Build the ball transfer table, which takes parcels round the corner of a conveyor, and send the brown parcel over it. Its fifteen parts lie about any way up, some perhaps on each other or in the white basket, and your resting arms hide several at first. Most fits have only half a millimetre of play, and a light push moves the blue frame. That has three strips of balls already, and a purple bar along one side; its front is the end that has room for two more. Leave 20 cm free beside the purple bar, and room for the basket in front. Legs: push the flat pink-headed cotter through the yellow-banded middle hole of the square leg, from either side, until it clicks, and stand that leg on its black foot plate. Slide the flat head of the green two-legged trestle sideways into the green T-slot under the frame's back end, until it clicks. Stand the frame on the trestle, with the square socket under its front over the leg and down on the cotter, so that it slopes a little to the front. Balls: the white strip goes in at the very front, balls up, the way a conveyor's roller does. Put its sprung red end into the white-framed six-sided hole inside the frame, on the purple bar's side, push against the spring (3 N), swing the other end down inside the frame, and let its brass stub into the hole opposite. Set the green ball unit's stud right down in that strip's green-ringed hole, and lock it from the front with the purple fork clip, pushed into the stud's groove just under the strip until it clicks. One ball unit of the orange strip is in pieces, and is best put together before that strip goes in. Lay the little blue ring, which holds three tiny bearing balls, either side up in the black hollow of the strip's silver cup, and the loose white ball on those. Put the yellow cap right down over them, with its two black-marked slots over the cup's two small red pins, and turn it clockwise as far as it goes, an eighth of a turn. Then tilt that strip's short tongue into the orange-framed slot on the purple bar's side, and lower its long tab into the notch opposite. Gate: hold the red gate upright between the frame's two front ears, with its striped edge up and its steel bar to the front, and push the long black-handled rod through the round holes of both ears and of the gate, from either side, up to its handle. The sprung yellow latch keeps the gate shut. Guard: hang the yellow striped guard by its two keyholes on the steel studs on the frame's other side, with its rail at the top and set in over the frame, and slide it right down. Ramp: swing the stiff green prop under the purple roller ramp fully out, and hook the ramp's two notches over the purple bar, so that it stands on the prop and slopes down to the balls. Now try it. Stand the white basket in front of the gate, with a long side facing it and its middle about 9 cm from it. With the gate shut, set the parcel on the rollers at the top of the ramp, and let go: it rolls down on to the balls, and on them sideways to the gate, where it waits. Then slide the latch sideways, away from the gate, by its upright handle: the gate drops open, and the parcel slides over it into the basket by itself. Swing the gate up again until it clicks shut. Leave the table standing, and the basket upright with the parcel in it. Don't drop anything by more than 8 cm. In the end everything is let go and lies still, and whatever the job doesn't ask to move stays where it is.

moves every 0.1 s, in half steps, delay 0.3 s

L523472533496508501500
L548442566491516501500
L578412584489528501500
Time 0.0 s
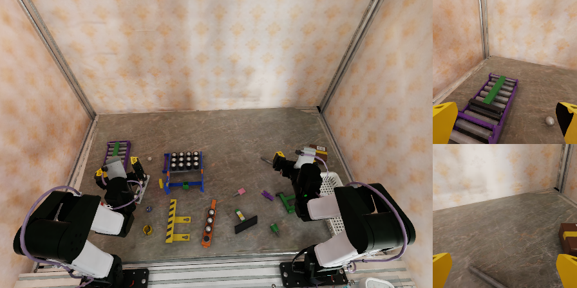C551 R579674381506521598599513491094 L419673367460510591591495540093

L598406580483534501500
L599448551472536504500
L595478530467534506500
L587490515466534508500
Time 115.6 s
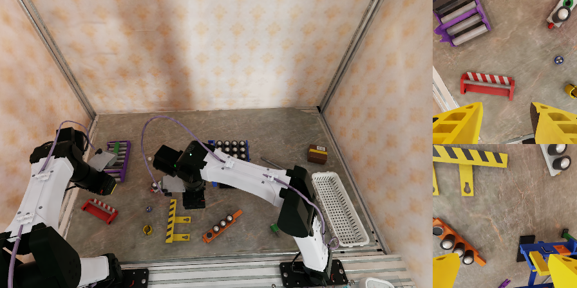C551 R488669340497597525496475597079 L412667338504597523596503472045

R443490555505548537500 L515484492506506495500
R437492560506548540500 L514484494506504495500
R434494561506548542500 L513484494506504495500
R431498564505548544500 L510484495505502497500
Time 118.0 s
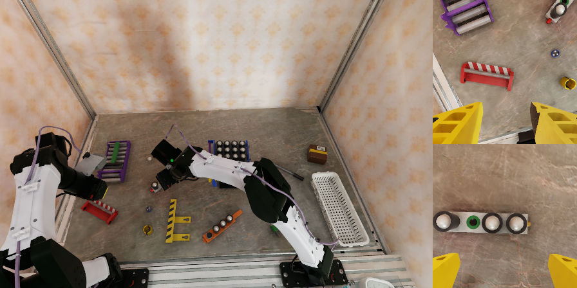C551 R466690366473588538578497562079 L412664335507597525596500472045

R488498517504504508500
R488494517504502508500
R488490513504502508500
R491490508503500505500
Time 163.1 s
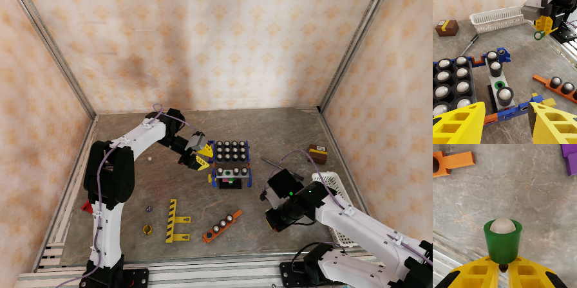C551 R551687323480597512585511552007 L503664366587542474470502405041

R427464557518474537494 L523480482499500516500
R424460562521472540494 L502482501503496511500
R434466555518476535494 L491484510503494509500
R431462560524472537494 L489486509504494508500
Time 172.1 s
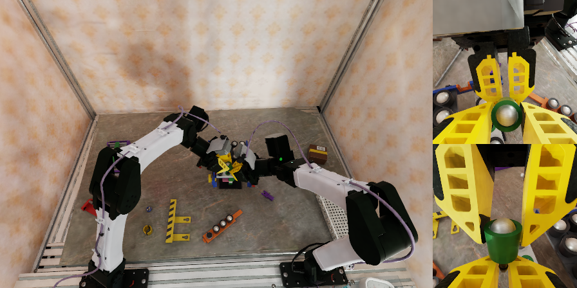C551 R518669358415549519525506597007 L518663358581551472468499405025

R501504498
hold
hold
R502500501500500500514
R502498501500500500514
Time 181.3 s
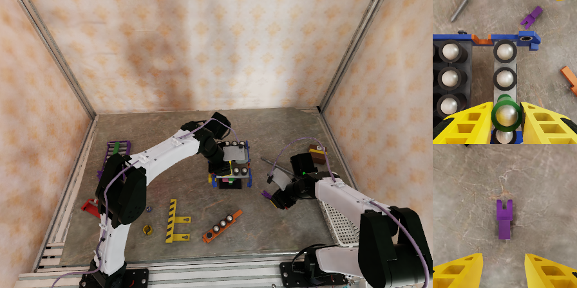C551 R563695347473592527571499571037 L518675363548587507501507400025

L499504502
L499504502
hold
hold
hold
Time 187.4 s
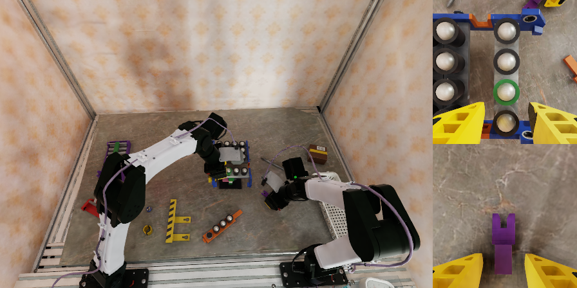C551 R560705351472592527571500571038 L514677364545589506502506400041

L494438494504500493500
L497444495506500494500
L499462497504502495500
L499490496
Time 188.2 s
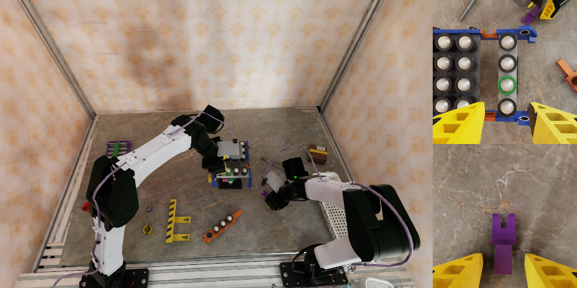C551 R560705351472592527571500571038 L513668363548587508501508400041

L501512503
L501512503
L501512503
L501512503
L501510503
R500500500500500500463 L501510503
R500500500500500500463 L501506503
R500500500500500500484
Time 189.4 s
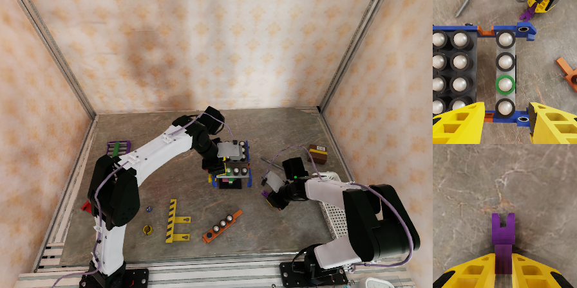C551 R560706351472592527571500571013 L513669363547588507501507400041

R500470500
R500440500
R501408504
R499416510
R499440510
R501472498
R501482498
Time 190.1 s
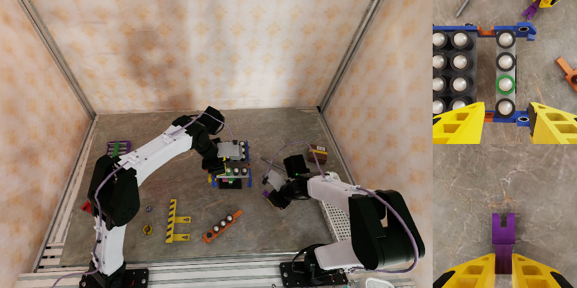C551 R560700350473593526571501571013 L513669363547588507501507400041

R500478506
R499476510
R498476512506500500490
R498480514508500501490
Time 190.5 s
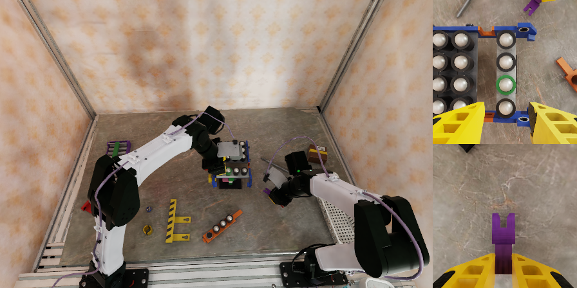C551 R560697349473593525571502571013 L513669363548588507501507400041

R499488508
hold
hold
hold
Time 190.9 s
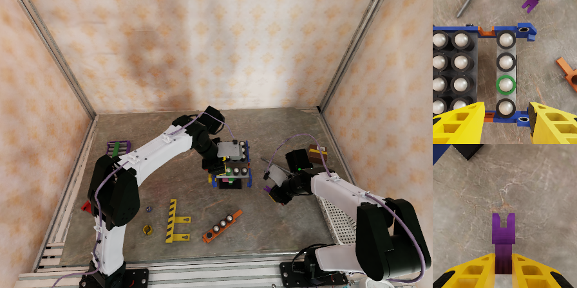C551 R560694350473592527571500571013 L513669363548588507501507400041

hold
R491456510498504499490 L480474502495486503500
R481410519497508497490 L460446506490474505500
R470390522495518496490 L442448503484466510500
R466404508491528495490 L431468493481462513500
R471436485482534492490 L425494478477462518500
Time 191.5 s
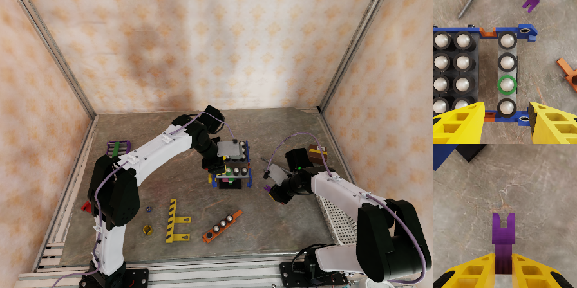C551 R559691352473592527571499571013 L513667364548587508503508400041

R467456477480544490490 L419498472477458518500
R461460483483552488490 L413494470477454518500
R472482489485546489490 L423490471482460515500
R469494492490552491490 L418492468482456515500
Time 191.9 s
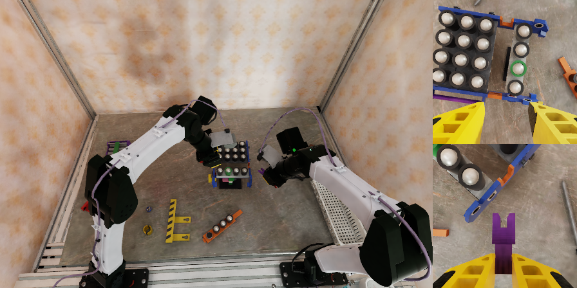C551 R551672356476592532575497566013 L506663367545589509518501402041

R463500492495558490490 L413500464482454517500
R470502497497546491490 L427502466485462514500
R461502502504550495490 L424502467485460514500
R457508503509554497490 L421506464484456516500
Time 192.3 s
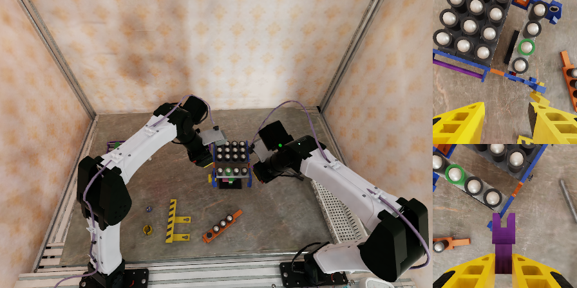C551 R541665353485593533587496549013 L496663366538592510538494408041

R463512503508546496490 L431504465487462515500
R453520502512544502490 L427506466489460515500
R451526503518550504490 L424508463487458515500
R456526507518542504490 L432508464489462515500
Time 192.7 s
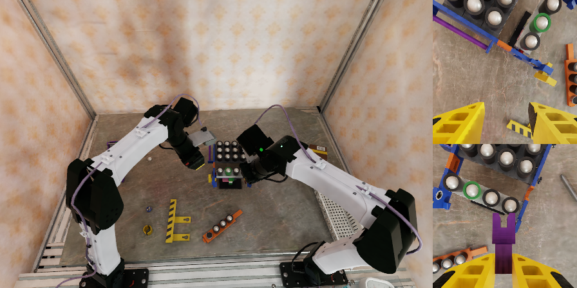C551 R531663351491592538594495534013 L487665364532594510554490416041

R448542504518540508490 L433508466489462513500
R453554510522540511490 L434512462489462513500
R452566506524538512490 L431514459489462515500
R468592500518532508490 L425518459489458515500
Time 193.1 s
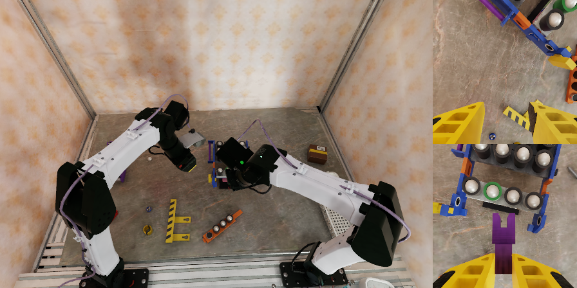C551 R523666348496590544598495519013 L480667362527596510567488426041

R487604506515526505490 L424520457488454517500
R500590513511522504490 L432518457491460516500
R500572519510516503490 L430522455491456516500
R497556522510512503490 L425528451492452518500
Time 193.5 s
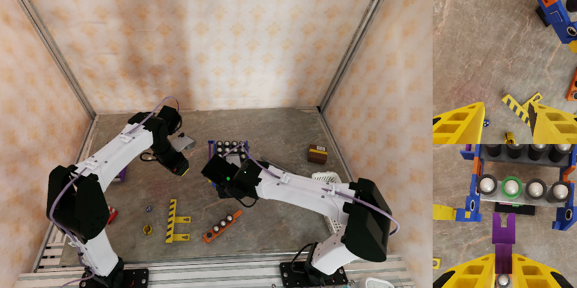C551 R517673346497586550600499509013 L472670358523597507577486438041

R500554521508508501490 L418538447492448518500
R507560519505508497490 L416542446491446520500
R510554516504508495490 L435530460497458516500
R510542520504506495490 L441534460497460516500
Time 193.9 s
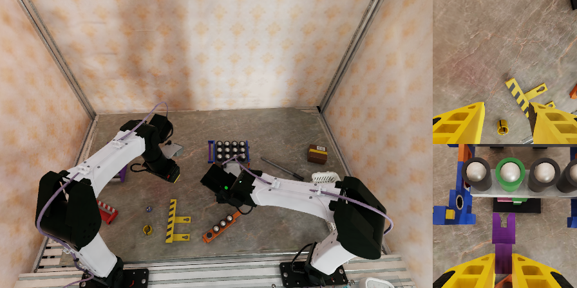C551 R516681346496585553600502503013 L464675352516599504588487455041

R511532525504506495490 L444538459499460516500
R514528523504506493490 L443540456497462516500
R517530520502506492490 L450540461497468516500
R515530518501506492490 L459536470500474515500
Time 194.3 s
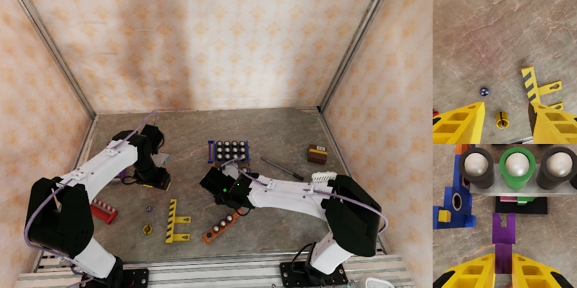C551 R515685347495584553600503503013 L455681347511599502596490474041

R516528516501504492490 L465532472502480513500
R514528515501504492490 L469528473503482511500
R515526513502504492490 L470520476503484511500
R513524511502504492490 L473516479503486511500
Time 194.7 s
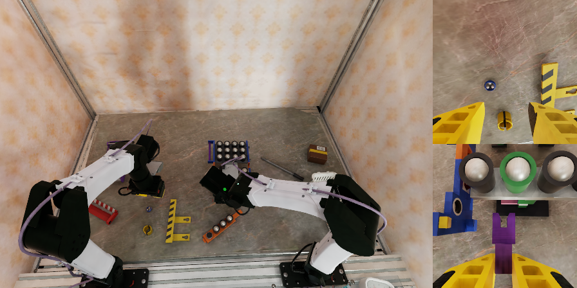C551 R515685348495584554600504502013 L450689342507600499599493488041

R511516506502502494490 L475514479503488511500
R510508503 L473514479503490511500
R506504502 L474514477501490511500
R504502499 L474514477501490511500
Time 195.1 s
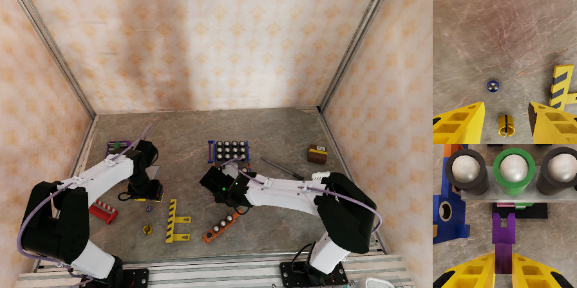C551 R516687350498584554600502501013 L449692341506600499600494493041

L476510478501490511500
L477506480501492511500
L479502481501492511500
L479500481501494511500
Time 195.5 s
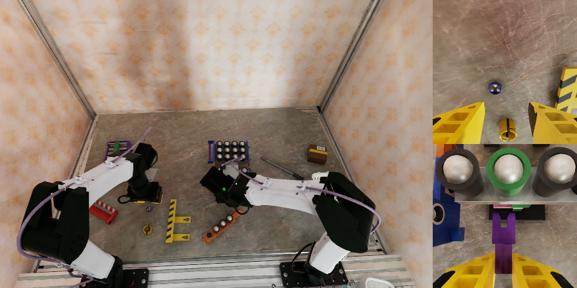C551 R517688350499584554600501501013 L448695340505600499600495495041

L479500481501494511500
L479500479501494511500
L483498482499496508500
L489498488498498506500
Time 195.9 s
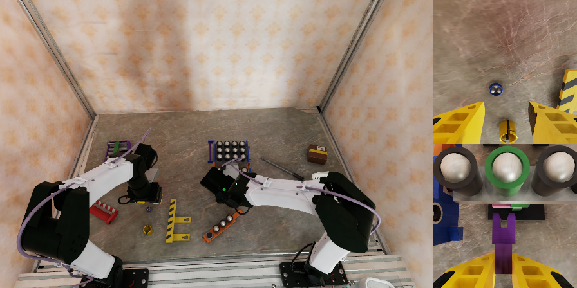C551 R517688350499584554600501501013 L447695340505600500600495496041

L494500492
L496502492
L499502491
L499502491
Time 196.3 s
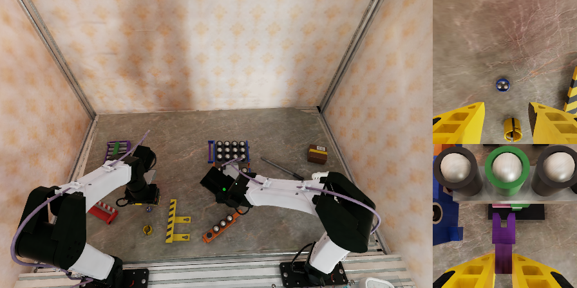C551 R517688350499584554600501501013 L445695339502600502600498498041

L499502491
L500502494
L499502496
hold
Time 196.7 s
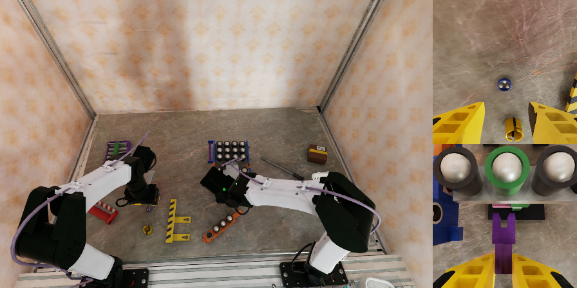C551 R517688350499584554600501501013 L445695338501600501600499498041

hold
hold
R502500501
R505500504
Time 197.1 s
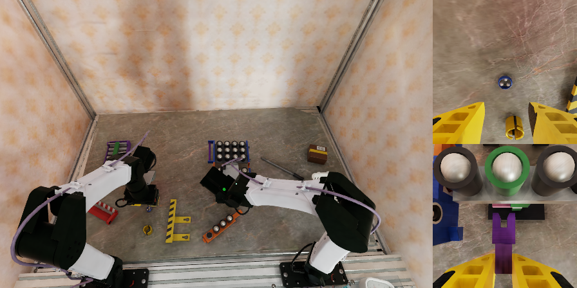C551 R517688350499584554600500501013 L445695338501600500600499498041

R503500503
R503500503
hold
hold
hold
hold
R502500501501500498490
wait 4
R499500502
R500500506
R498500506
R498500506
R498500506
R498498506
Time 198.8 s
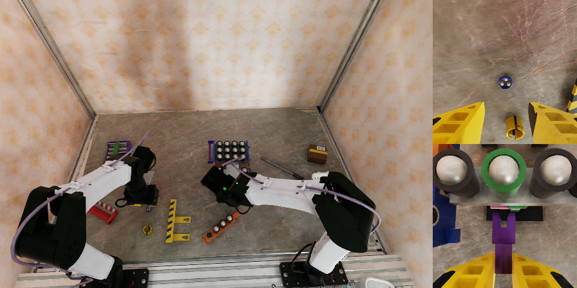C551 R517688351500584554600500501013 L445695338501600500600499498041

R498498506
R498496506
R498496506
R496494505
R496494505
R495494503
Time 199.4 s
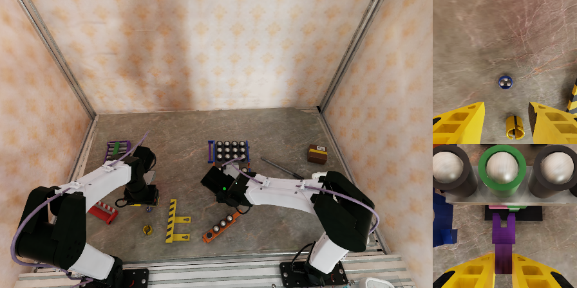C551 R518689351500584554600499501013 L445695338501600500600499498041

R497494503
R497496501
hold
R499498504
R499498508
R499498508
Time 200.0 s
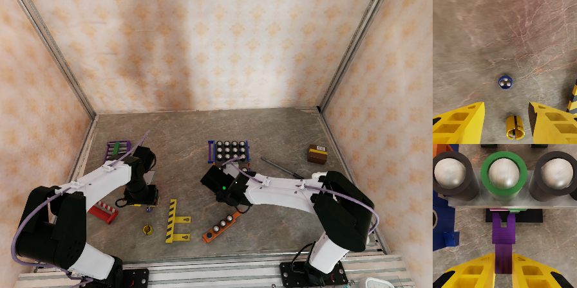C551 R517688351500584555600499501013 L445695337501600500600499498041

R501500504
hold
hold
R499502504
R498502506
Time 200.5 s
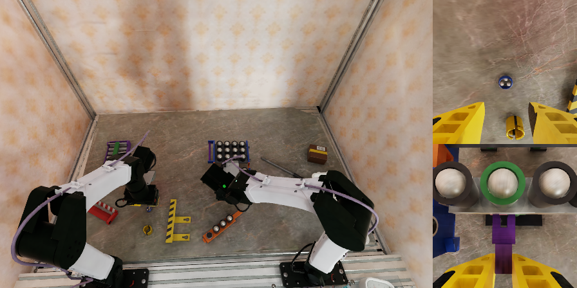C551 R517688353500584555600499501013 L445695337501600500600499498041

R498502506
R497502503
hold
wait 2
R497500503
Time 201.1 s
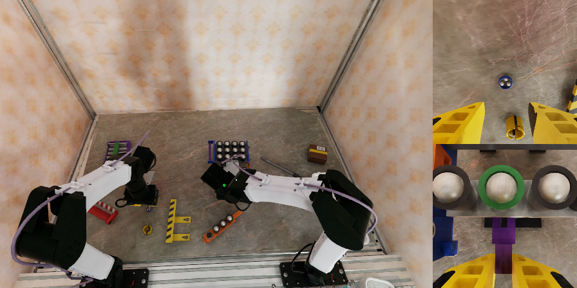C551 R518688353501584555600498500013 L445695337501600500600499498041

R498500508
R496498507
R496500505
R494500500
R494500498
R496500501
R496500499
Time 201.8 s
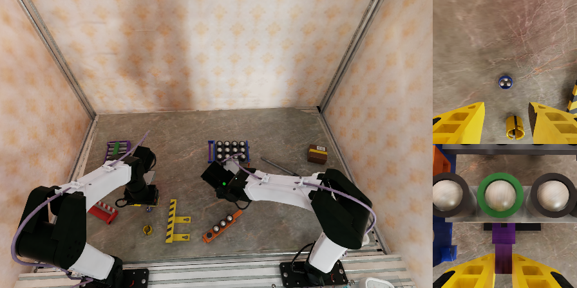C551 R518688354501584555600498500013 L445695337501600500600499498041

R496500499
R494500498
R496500499
R496500501
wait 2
R496500505
R498498508
R499500508
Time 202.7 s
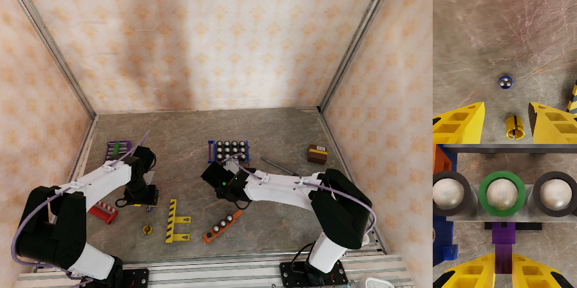C551 R518688354501584554600499501013 L445695337501600500600499498041

R500500506
hold
hold
R499500504
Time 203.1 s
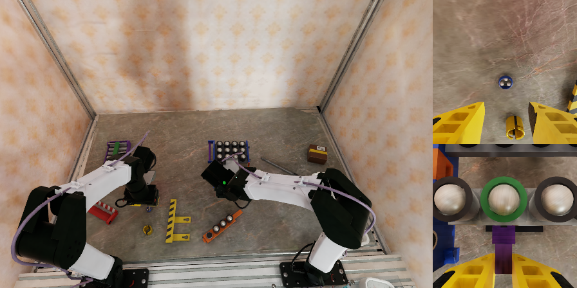C551 R517688355500584555600499501013 L445695337501600500600499498041

R499500508
R499498508
R500500506
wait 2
R500500506
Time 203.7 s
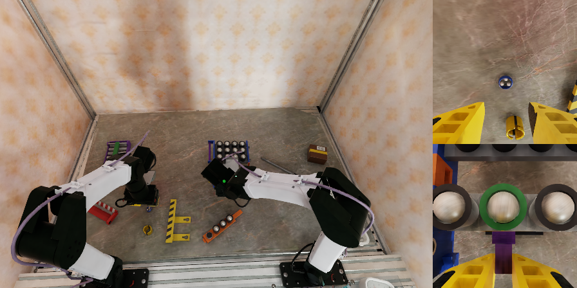C551 R517688356500584555600499501013 L445695337501600500600499498041

R499498510
R499498516
R500498519
R500498515
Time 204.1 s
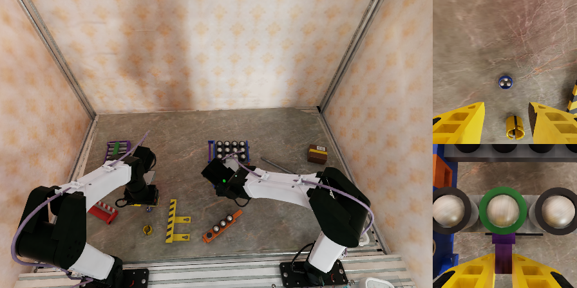C551 R517688356500584554600499501013 L445695337501600500600499498041

R501498511
R501498509
R501498509
R501498509
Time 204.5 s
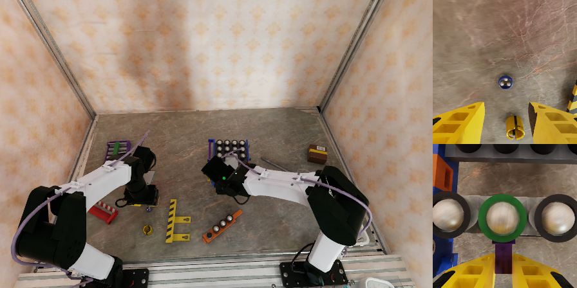C551 R517688358500584554600499501013 L445695337501600500600499498041

R502498507
R503498505
R503500505
R503500505
